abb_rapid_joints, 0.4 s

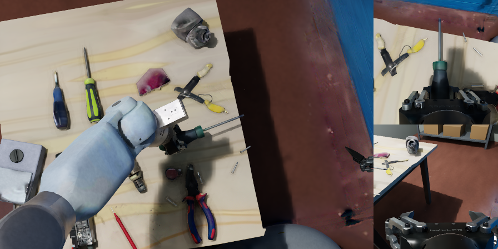R joints -113 76 71 135 20 -33 -38, 291 -327 93, 77 23 -60, 25 -97 -4, 103. L joints -54 -60 111 -96 -69 21 33, 453 68 67, -2 -34 -94, -100 2 1, 36. Camera 207 160 1242, 23 -10 -97, -39 -92 0
T_ROB_R: MoveAbsJ [-113.3,76.5,70.6,135.1,19.9,-33.1,-37.5], vmax, fine, tool0;
T_ROB_R: g_MoveTo 103.4;
T_ROB_L: MoveAbsJ [-54.0,-59.8,110.7,-96.4,-69.1,20.6,32.6], vmax, fine, tool0;
T_ROB_L: g_MoveTo 36.2;

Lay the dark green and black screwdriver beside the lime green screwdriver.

T_ROB_L: MoveAbsJ [-57.2,-57.7,108.1,-98.0,-68.4,23.6,35.8], vmax, fine, tool0;
T_ROB_L: g_MoveTo 0.0;
